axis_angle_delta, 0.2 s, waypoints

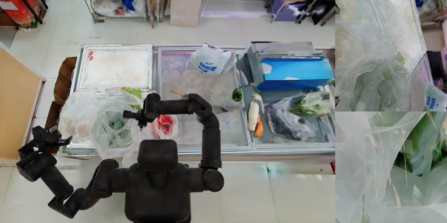R 339 146 166, 2 34 -94, 100 -8 0, 71. L 256 537 310, 70 -41 -59, -51 -86 -1, 107. Camera 27 -30 1267, 34 -1 -94, 0 -100 1

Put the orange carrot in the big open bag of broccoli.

right position: 0.4 -1.1 4.1; rotation: 0.46 -0.08 -0.89 1.0; gripper: 7.2
